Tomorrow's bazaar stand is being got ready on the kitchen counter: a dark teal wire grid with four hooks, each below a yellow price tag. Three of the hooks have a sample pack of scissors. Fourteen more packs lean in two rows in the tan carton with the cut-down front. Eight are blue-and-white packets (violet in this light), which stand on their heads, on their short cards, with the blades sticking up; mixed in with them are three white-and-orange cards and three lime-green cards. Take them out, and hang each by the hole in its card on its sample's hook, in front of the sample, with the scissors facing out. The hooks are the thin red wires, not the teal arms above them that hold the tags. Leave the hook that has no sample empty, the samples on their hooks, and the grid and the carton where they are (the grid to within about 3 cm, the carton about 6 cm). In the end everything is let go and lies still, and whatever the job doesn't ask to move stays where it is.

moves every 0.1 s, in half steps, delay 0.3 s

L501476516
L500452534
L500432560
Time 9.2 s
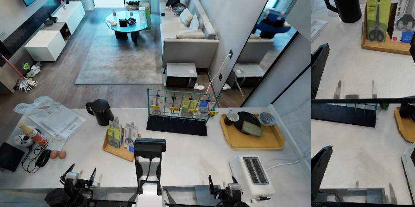C552 R581697297506532595600496495101 L416696309509528595598512487101

L501426578
L501442578
L501460572
L501470568
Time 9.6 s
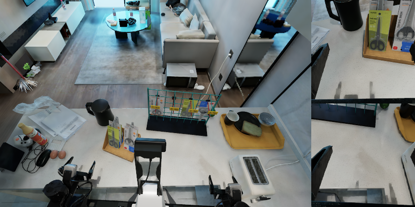C552 R581697297506532595600496495101 L416683319509527596598512487101

L499482542
L503496546492502501500
L504504560488502501500
L509508570486502501500
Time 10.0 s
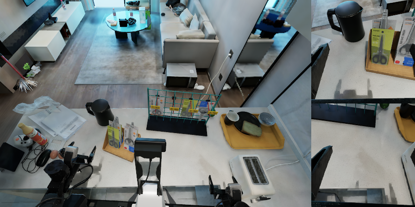C552 R581697297506532595600496495101 L417677332510528595598511486101

L516530559476506502500
L524544553466510502500
L514538533474506502500
L518538531474506502500
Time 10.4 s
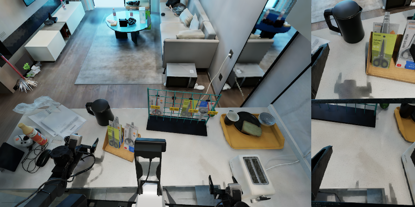C552 R581697297506532595600496495101 L418678343511537592598512483101

L522550535468508502500
L516536529478506501500
L514540527476506502500
L520546533470508502500
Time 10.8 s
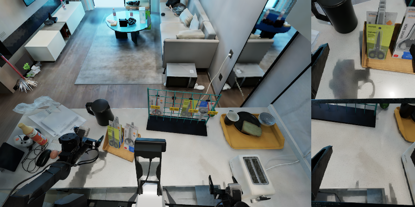C552 R581697297506532595600496495101 L422687350515556582597509476101

L525556542468508502500
L523558539468508502500
L520548535472508502500
L518544533476506502500
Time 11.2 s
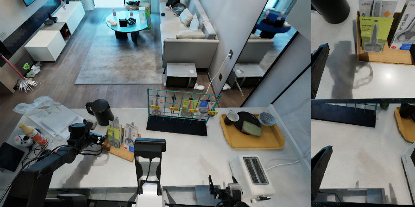C552 R581697297506532595600496495101 L426696356517570569595506470101

L518540529480504501500
L516534525484504501500
L509520515490502501500
L507516514492500501500
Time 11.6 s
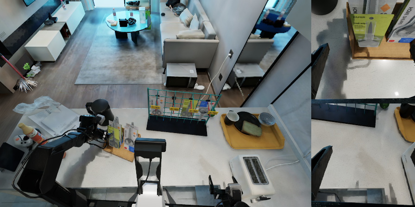C552 R581697297506532595600496495101 L429704362519581556594503465101

L507516514492500501500
L507516514494500500500
L504512506
L504508506
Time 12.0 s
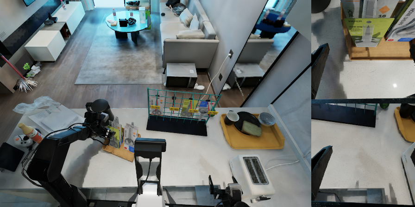C552 R581697297506532595600496495101 L431708365519584550593501463101

L505508510
L505510512
L505508510
L507508510
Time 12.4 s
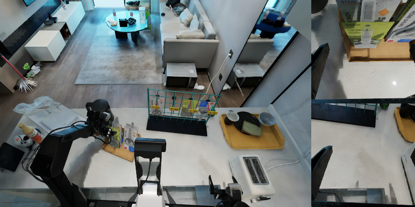C552 R581697297506532595600496495101 L432710367519585549593501463101

L504504506
L502502504
L498500502
hold
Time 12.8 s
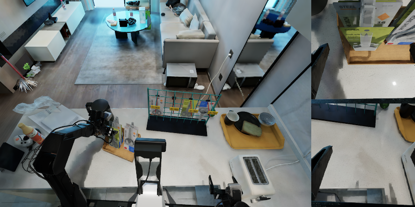C552 R581697297506532595600496495101 L433711368519585549593501463101

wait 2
L500506500498500498500
L502510500
L500512502
L500512506
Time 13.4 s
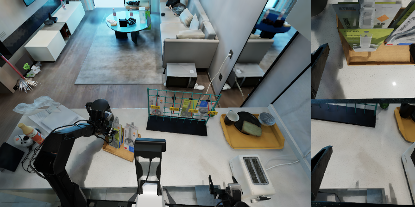C552 R581697297506532595600496495101 L434711368519585549593501463101

L500514506
L500514506
L500514506
L500514506
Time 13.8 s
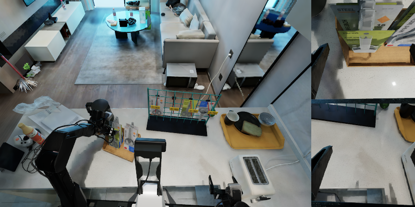C552 R581697297506532595600496495101 L434713369519585549593500463101

L500514506
L500514506
L500514506
L500514506
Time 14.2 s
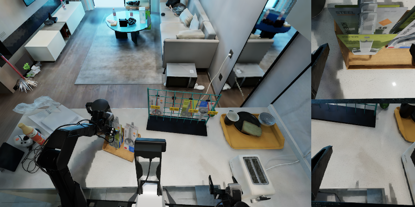C552 R581697297506532595600496495101 L434715371519585549593500463101

L500514506
L500514506
L500512504
L500510504
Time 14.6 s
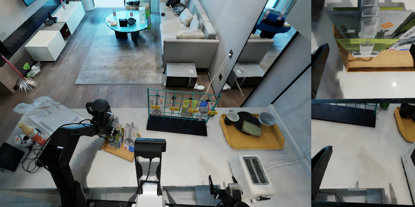C552 R581697297506532595600496495101 L435718372519585549593500463101

L500506502
hold
hold
hold
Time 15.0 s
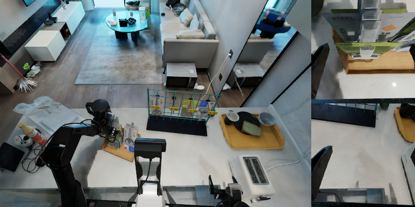C552 R581697297506532595600496495101 L435720373519585548593500463101

L500500500500500498460
L500500500500500498460
L498500500500498500460
L498500500500500500460
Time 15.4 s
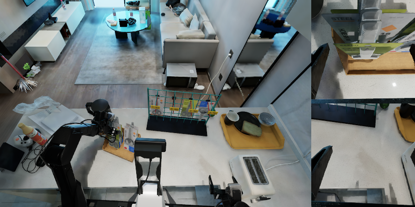C552 R581697297506532595600496495101 L435720373520585549593500463087

L500500500500500500460
L498500500500500500460
R501476516 L496472494
R502452532 L491446487502500500490
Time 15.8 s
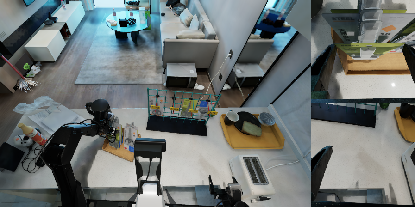C552 R581697297506532595600496495101 L435720373520585549593499463083

R502428556 L492410476504498498490
R503420574 L496386474506498496490
R503436576 L510406477503494488490
R503454572 L523434482501490482490
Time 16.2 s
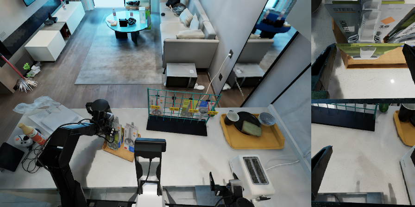C552 R581689302506531595600496495101 L434713369519586546593499464083

R502464566 L527454480497490482490
R503476544 L517472485497494490490
R489486545499496492500 L521480491499494488490
R480488557501492486500 L531490490497488480490
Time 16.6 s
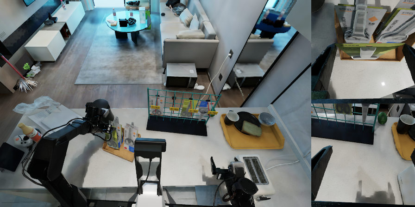C552 R582678316506532595600496495101 L436700364524585547595489471083

R448490566499476490500 L535492488497490480490
R449506548499484478500 L539492485497488478490
R434516531498480470500 L545490485494484472490
R439518514497478486500 L531492490497492482490
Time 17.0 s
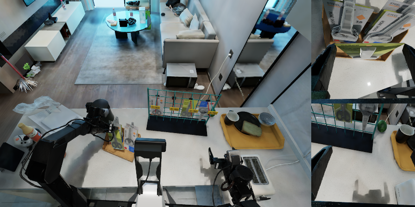C552 R579675326505531595599489499101 L440698363529584547595478479083

R443520510497480484500 L529490490499490482490
R441516514500480472500 L539490487496482474490
R421524517498474470500 L547490481494484470490
R421526515498476468500 L549490481494484470490
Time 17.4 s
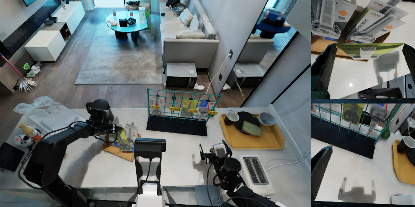C552 R570676331501530595596472507101 L447698361536581547593464492083

R423524515498476468500 L549490483494482472490
R421522517498476470500 L551490483494482472490
R425520519500480470500 L551492485494484472490
R423518519500480470500 L551492487494486472490
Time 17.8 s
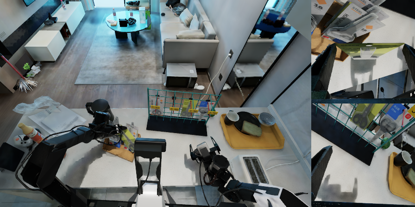C552 R556680334492531595584451523101 L456697358545575549583445508083

R447514512499486482500 L534494492497492482490
R449512513501488484500 L536496494497490482490
R439512516503484478500 L544494495496484476490
R447516512499488482500 L540496493497492482490
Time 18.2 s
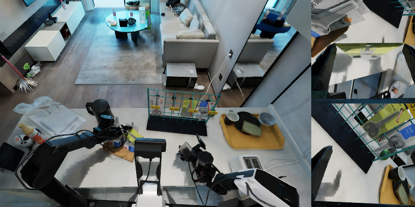C552 R543685338487534593569436533101 L464696355552569551571432519083

R447516512499488482500 L542498493495490482490
R437514516500484476500 L550494495494482474490
R431520517500484474500 L562492492494484470490
R433520515500484476500 L561496490492484472490
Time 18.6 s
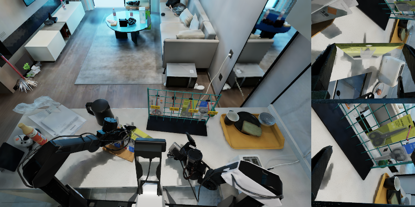C552 R533686340483535592557427538101 L471695355555563555557424530083

R439518514499486478500 L560496492492486474490
R443516514499486482500 L555496490494488474490
R466508508499492490500 L534498494497492486490
R470508506499492490500 L530498492497494490490
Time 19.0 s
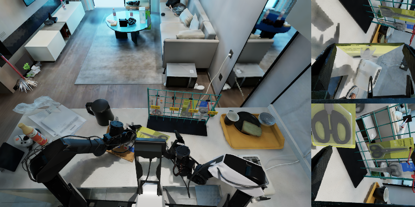C552 R520690344480538590538418543101 L482694354559555560536416541083

R468508506501492488500 L532496496497492486490
R472508506499494492500 L530496494499496490490
R476510506499494492500 L524498496500498494490
R478506507499494492500 L524496498500498494490
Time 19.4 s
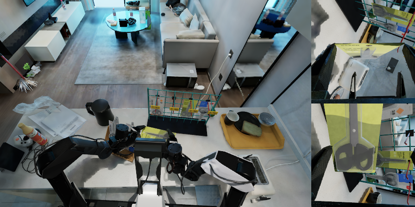C552 R514691346478540589529415545101 L488693354560550563524414545083

R478506505500496494500 L522494499500498494490
R486504503 L516494499
R488504503500498498500 L514494499
R490506507500496496500 L516494501
